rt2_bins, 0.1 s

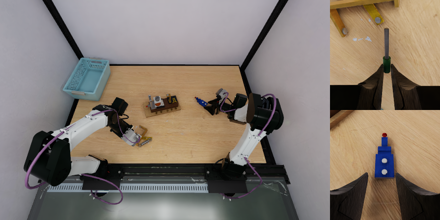R 398 -270 27, 61 74 -27, 77 -64 -2, 46. L 206 216 61, 0 -23 -97, -79 60 -14, 11. Camera -119 -3 849, 50 0 -86, 0 -100 0

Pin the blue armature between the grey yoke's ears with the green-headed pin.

0 130 132 126 128 128 129 122 128 128 128 128 128 128 255
